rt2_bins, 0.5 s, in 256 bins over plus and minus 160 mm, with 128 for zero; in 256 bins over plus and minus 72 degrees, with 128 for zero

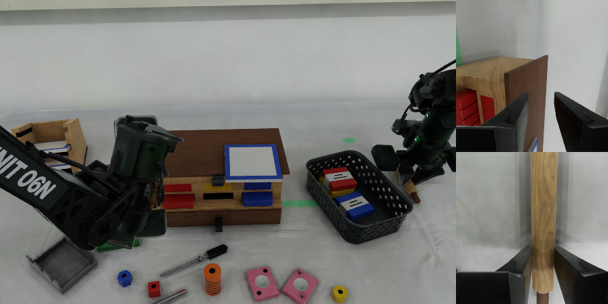R 455 -390 14, 10 0 -99, -6 -100 0, 20. L 376 136 157, 92 2 -40, 40 1 92, 23. Camera -105 30 561, 78 -4 -62, -5 -100 0

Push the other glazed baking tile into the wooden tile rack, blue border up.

0 128 128 128 128 128 128 228 102 30 126 129 127 124 174
